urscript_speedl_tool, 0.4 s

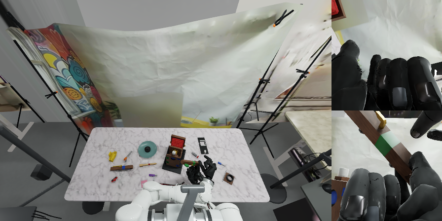R 233 1067 467, 47 -71 52, 48 -29 -83, 23, tips 20 -137 207, 31 -154 191, 12 -122 113, 25 -126 115, 25 -115 98. L 265 994 470, -46 31 83, 75 -36 55, 35, tips -18 144 192, -7 180 197, -9 130 109, -4 127 98, 8 126 85. Camera 1320, 0 73 69, 100 -1 0

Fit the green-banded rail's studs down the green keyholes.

speedl(in_tool([-0.033, -0.031, 0.048, -0.09, -0.60, 0.29]), a=5) # right
rq_move(255) # right
set_thumb([0.000, 0.000, 0.000]) # right
set_index([0.000, 0.000, 0.000]) # right
set_middle([0.000, 0.000, 0.000]) # right
set_ring([0.000, 0.000, 0.000]) # right
set_little([0.000, 0.000, 0.000]) # right
speedl(in_tool([0.000, 0.000, 0.000, 0.00, 0.00, 0.00]), a=5) # left
rq_move(151) # left
set_thumb([0.000, 0.000, 0.000]) # left
set_index([0.000, 0.000, 0.000]) # left
set_middle([0.000, 0.000, 0.000]) # left
set_ring([0.000, 0.000, 0.000]) # left
set_little([0.000, 0.000, 0.000]) # left
